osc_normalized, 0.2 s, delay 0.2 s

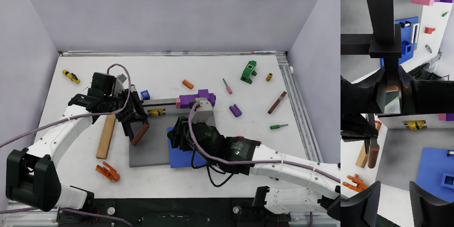R 198 -12 227, 75 48 -46, 29 -86 -42, 43. L 294 107 178, 38 -63 -68, 9 -71 70, 16. Camera -168 9 954, 52 0 -86, -1 -100 0

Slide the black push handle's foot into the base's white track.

[0.006, 0.016, -0.009, -0.001, 0.008, 0.009, 0.01, -0.009, -0.101, 0.045, -0.058, -0.008, -0.066, 1.00]
